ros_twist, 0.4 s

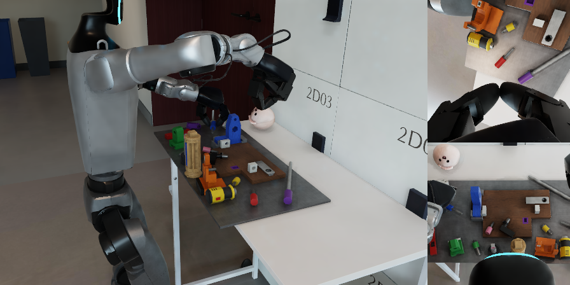R 331 -163 221, -23 -7 -97, 94 26 -24, 0, tips -13 83 122, -12 91 121, -50 44 58. L 357 212 49, 7 12 -99, 90 -45 1, 16, tips 7 72 122, 10 96 128, 46 41 54. Camera -90 -920 514, 34 85 -40, 93 -37 1

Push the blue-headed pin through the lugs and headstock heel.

right_twist: {linear: {x: 0.000, y: 0.000, z: 0.000}, angular: {x: 0.00, y: 0.00, z: 0.00}}
right_gripper: {position: 0.000}
right_thumb: {thumb_x: 0.000, thumb_y: 0.000, thumb_z: 0.000}
right_index: {index_x: 0.000, index_y: 0.000, index_z: 0.000}
right_middle: {middle_x: 0.000, middle_y: 0.000, middle_z: 0.000}
left_twist: {linear: {x: -0.035, y: -0.018, z: -0.001}, angular: {x: -0.18, y: 0.03, z: 0.66}}
left_gripper: {position: 0.000}
left_thumb: {thumb_x: 0.000, thumb_y: 0.000, thumb_z: 0.000}
left_index: {index_x: 0.000, index_y: 0.000, index_z: 0.000}
left_middle: {middle_x: 0.000, middle_y: 0.000, middle_z: 0.000}
